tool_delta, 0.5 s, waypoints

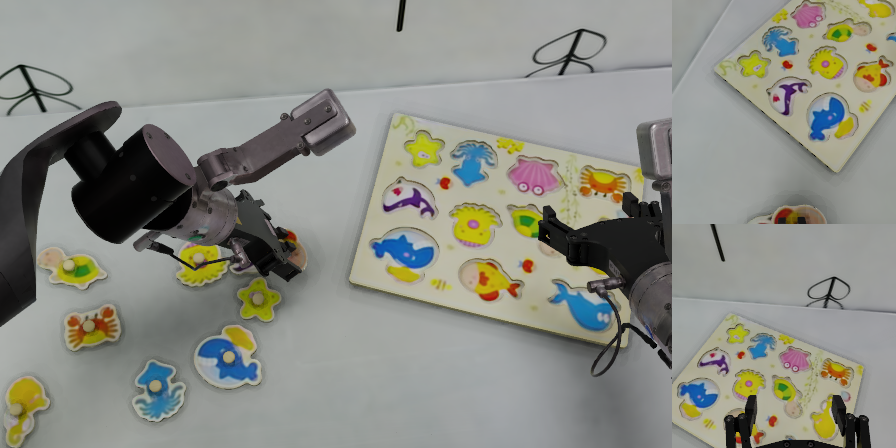R 238 694 346, -14 59 80, 98 -1 18, 71. L -58 793 363, 40 89 22, 47 1 -88, 11. Camera 847, 0 90 44, 100 0 0

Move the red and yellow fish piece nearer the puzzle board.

L529610514468500560489
